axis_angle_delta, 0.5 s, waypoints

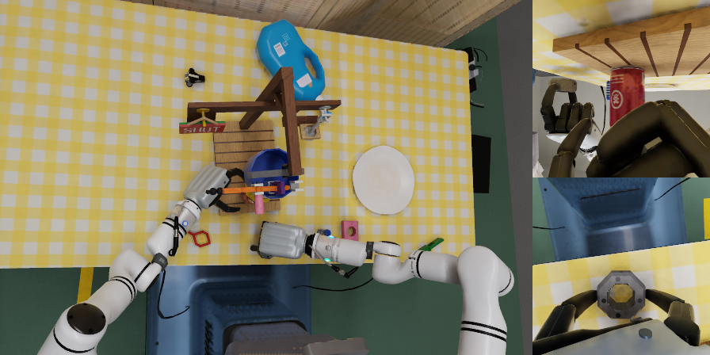R 254 0 38, -26 4 -97, 17 99 -1, 49, tips -7 66 135, -6 135 142, -14 89 85, -32 88 81, -51 93 79. L 400 82 86, -24 -89 -38, 97 -26 0, 66, tips 13 54 135, 15 138 143, 20 86 84, 37 87 77, 56 94 73. Camera 347 258 1032, 10 -25 -96, -1 -97 25

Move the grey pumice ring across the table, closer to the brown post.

right position: 0.1 0.2 -1.4; rotation: 0.51 -0.61 -0.60 0.2; gripper: 0.0; thumb: 0.0 -0.1 0.0; index: 0.0 -0.1 0.0
left position: 0.4 -1.2 1.1; rotation: -0.94 0.33 0.06 5.9; gripper: 7.2; thumb: 0.0 0.0 0.0; index: 0.0 0.0 0.0
